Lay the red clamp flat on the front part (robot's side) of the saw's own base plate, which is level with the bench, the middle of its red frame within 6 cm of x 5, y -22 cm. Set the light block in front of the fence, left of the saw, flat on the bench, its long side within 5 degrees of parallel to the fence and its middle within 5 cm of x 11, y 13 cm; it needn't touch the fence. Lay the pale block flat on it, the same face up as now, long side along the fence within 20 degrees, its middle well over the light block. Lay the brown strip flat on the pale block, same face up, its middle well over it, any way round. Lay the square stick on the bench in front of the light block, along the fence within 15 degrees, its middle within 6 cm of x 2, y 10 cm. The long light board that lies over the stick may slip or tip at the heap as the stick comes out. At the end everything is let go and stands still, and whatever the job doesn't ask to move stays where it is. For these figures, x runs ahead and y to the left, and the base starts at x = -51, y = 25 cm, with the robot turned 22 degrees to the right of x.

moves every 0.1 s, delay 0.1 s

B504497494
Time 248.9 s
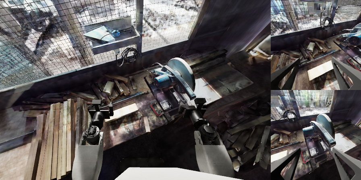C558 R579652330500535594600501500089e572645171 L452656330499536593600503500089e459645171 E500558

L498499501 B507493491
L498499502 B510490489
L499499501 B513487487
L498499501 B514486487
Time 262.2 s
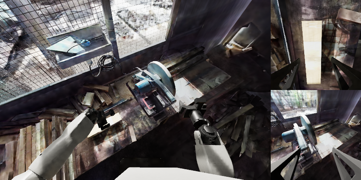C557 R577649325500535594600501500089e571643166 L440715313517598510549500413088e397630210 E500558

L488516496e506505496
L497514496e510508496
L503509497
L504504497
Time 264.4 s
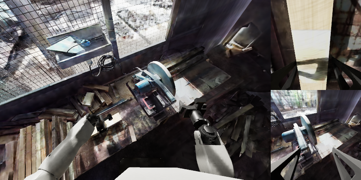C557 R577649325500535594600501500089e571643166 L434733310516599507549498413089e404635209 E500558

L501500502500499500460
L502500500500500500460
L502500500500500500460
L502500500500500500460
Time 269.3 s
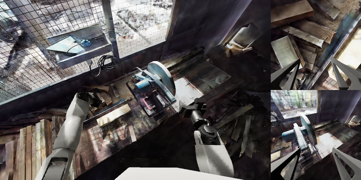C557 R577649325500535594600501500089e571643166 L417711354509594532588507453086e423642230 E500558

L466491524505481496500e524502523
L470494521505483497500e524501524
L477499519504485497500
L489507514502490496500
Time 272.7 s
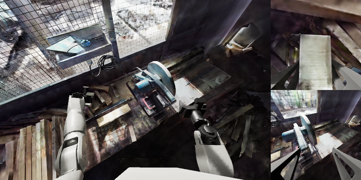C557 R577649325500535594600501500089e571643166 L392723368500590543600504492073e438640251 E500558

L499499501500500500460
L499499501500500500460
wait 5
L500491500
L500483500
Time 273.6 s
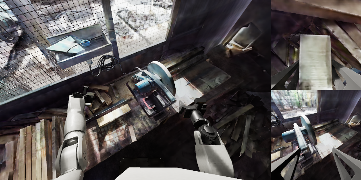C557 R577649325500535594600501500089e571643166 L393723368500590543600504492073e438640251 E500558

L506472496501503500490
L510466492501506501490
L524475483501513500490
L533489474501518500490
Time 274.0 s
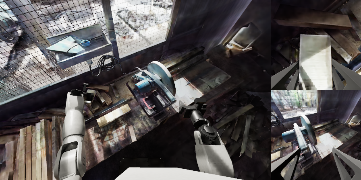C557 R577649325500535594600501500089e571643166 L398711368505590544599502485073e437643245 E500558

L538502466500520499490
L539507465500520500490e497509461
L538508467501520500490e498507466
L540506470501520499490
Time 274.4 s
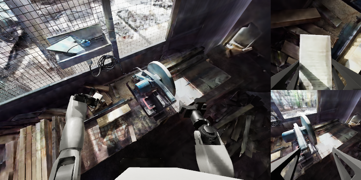C557 R577649325500535594600501500089e571643166 L415712355518590541591501458073e434646231 E500558

L544504472501520498490
L540503473502520499490
L538505472502520499490
L538506470501520499490
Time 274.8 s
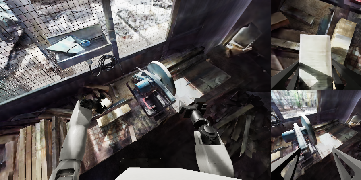C557 R577649325500535594600501500089e571643166 L433714344532588535574499433073e433647220 E500558

L535507473500518499490
L531507477500516499490
L523508484501512499490
L517508488501509500490
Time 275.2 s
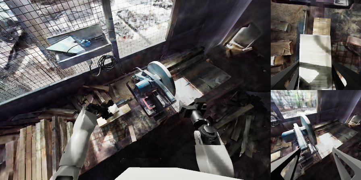C557 R577649325500535594600501500089e571643166 L447717335541587526557498418073e431647214 E500558

L509509492501505500490
L503510496
L500507498
L500503499
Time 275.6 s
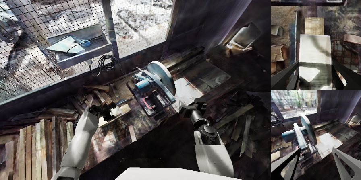C557 R577649325500535594600501500089e571643166 L452720331543587523550499413073e431647213 E500558

hold
hold
L500501501
L500503501
L499506502
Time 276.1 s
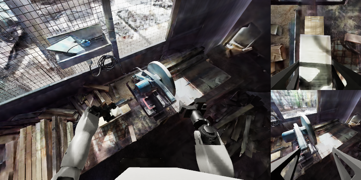C557 R577649325500535594600501500089e571643166 L452721331543587523550499413073e431647213 E500558

L499507502
L499506503
L500504502
L500503502
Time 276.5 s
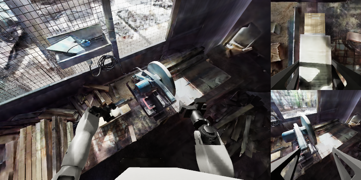C557 R577649325500535594600501500089e571643166 L451724331543587523550499413073e431647214 E500558

L501501502
L501500501500501500516
L501500501500501500516
L500500502500500500515
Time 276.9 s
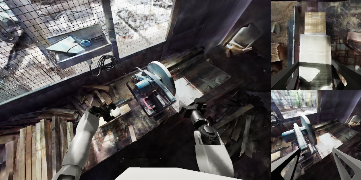C557 R577649325500535594600501500089e571643166 L451724332543587524550499413079e432647214 E500558

hold
hold
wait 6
L500489499
L500478499
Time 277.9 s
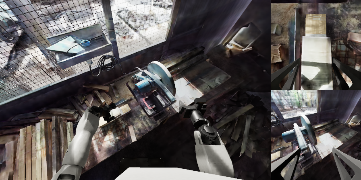C557 R577649325500535594600501500089e571643166 L451723332544587524550499413087e431647215 E500558

L506472496501507502500
L508474491502513503500
L512484486502520505500
L516494481502524506500
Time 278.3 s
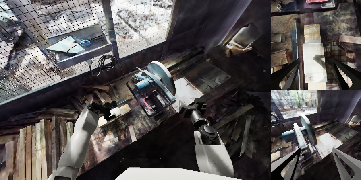C557 R577649325500535594600501500089e571643166 L455713331545587520538501408087e427646213 E500558

L517499480502525506496
L516500482503525506500
L515501483503525506495
L517501484503525506500
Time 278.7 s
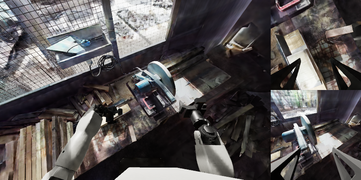C557 R577649325500535594600501500089e571643166 L464714320542590505503505400083e420644213 E500558

L517500486503525505500
L517501486503525505500
L516503486503525506500
L517503485503525506500
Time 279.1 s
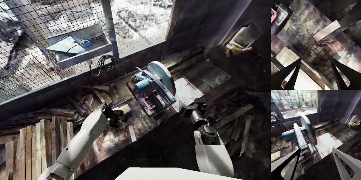C557 R577649325500535594600501500089e571643166 L472716313536593494467507406082e417642216 E500558

L518503485502525506494
L518503486502524505494
L518503486503524505495
L517503486503525505500
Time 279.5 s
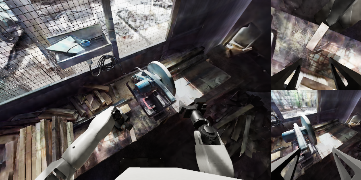C557 R577649325500535594600501500089e571643166 L480718305525596486435506424075e416641220 E500558

L518505485503525505500
L518506486503525505500
L517505488503522505500
L516506490502519504500
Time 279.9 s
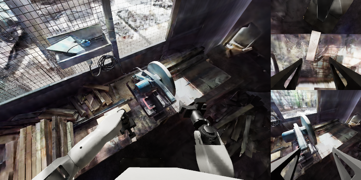C557 R577649325500535594600501500089e571643166 L487721297512598482412502452074e417641223 E500558

L514508493501514503495
L510511496501511502495e505501510
L505512499501505501500e503500507
L500512502
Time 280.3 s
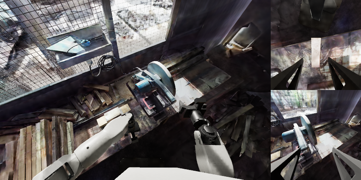C557 R577649325500535594600501500089e571643166 L493724294506598482405500470069e419642226 E500558

L497506504
L499502502
hold
hold
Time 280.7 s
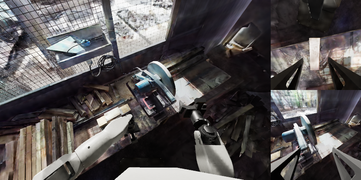C557 R577649325500535594600501500089e571643166 L491727294505598482405499470069e419642227 E500558

hold
L502503503
L502506504
L503508505
L500511504
L500513502
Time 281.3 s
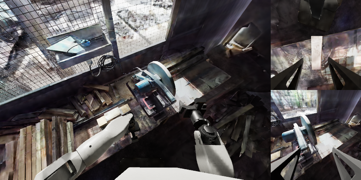C557 R577649325500535594600501500089e571643166 L492729296505598483405500470069e421642228 E500558

L501514501
L501513500
L500511499
L500509499
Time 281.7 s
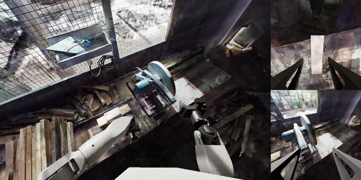C557 R577649325500535594600501500089e571643166 L492734296505598483405500470069e423643229 E500558

L499508500
L500505500
L500503500
L500502500500501500460
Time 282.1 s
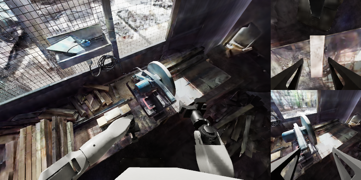C557 R577649325500535594600501500089e571643166 L492736296505598483405500470069e424643229 E500558

L500502500500501500460
L500501499500501500460
L501501499500500500466
L500501499500500500466
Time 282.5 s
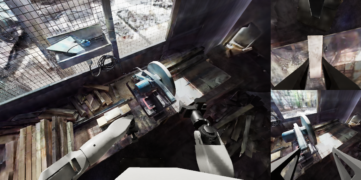C557 R577649325500535594600501500089e571643166 L492736296505598483404500470035e424643229 E500558

L500501500500500500466
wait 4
L500492500
L500484500
L495471502500496500490
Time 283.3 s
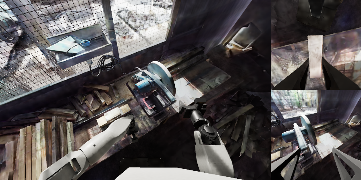C557 R577649325500535594600501500089e571643166 L492736296505598483404499471035e424643229 E500558

L492462507500492500490
L482464512500484501490
L479469514500479501490
L477478513500476500490
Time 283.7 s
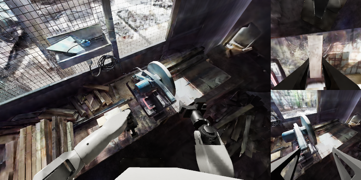C557 R577649325500535594600501500089e571643166 L490721302508598484410500456035e420641228 E500558

L476485512500475500490
L477490512499475500490
L477491512499475500490
L478493514499475500490
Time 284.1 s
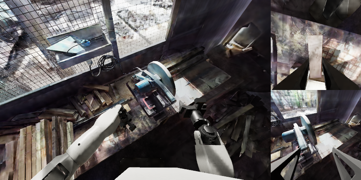C557 R577649325500535594600501500089e571643166 L481715309513599488432500427035e417641225 E500558

L479495514499474500490e495498496
L479497514499474500490e496499497
L478497515500475500490
L474498517500474501490
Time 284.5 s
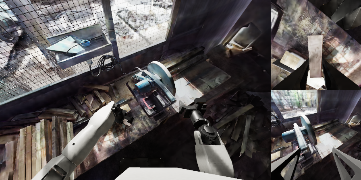C557 R577649325500535594600501500089e571643166 L473712315517598494463500407035e416641223 E500558

L478499515499474500490
L482499514499474499490
L483499514499474499490
L481500514499474499490
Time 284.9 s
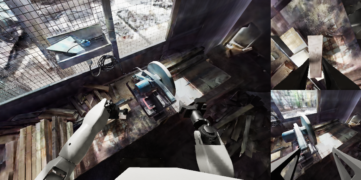C557 R577649325500535594600501500089e571643166 L463711323517599500500500400035e418642221 E500558

L481500515500474499490
L484501513500477500490
L487503511499480499490
L490504509499484499490
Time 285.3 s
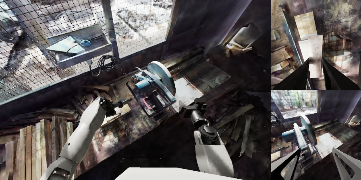C557 R577649325500535594600501500089e571643166 L454711330516599506534501406035e423644221 E500558

L492504508500487499490
L496505504500492499490
L499508502500496499490
L500506499
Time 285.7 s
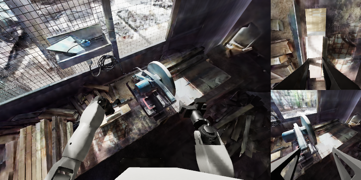C557 R577649325500535594600501500089e571643166 L451713333515598509548501412035e427645221 E500558

L501502499
hold
L500498501
L500498500
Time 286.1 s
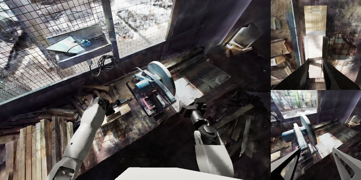C557 R577649325500535594600501500089e571643166 L451715332515599508549500413035e428646221 E500558

hold
hold
L499501499
L497503497
L497505497
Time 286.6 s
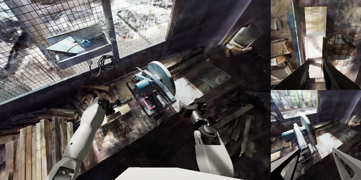C557 R577649325500535594600501500089e571643166 L451714332515598509549500413035e428646221 E500558

L497507496
L498507498
L498507498e510503498
L500506499e511504499
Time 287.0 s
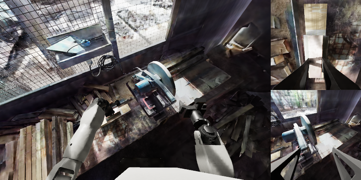C557 R577649325500535594600501500089e571643166 L450716332515598509550500413035e428646220 E500558

L504505498
L505503498499501499519
L501502499499501500519
L500501500500500500518
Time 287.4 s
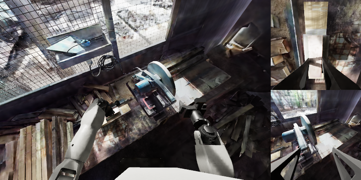C557 R577649325500535594600501500089e571643166 L450717331515598509550500413035e430647220 E500558

hold
hold
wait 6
L500491501500501501500
L499481502500502501500
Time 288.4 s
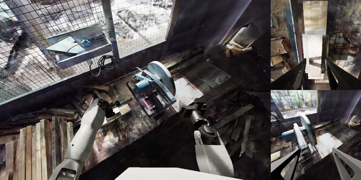C557 R577649325500535594600501500089e571643166 L450717331515598508550499413052e430646220 E500558

L492478510499510503500
L483481517499516506500
L474485527500521508500
L472487531500522508500
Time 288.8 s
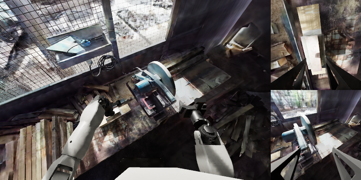C557 R577649325500535594600501500089e571643166 L449712333513599503534498406052e424644225 E500558

L473492530499523508500
L475494529499524508500
L475495529499524509500
L474495529499523509500
